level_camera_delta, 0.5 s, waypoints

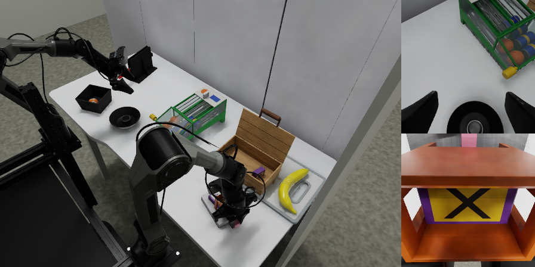R 108 798 387, 8 98 -15, 88 0 47, 20. L -269 645 875, 64 77 9, 14 0 -99, 80. Camera 836, 0 73 69, 100 0 0

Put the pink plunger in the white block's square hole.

R513498476499500500493 L500500500500500500501
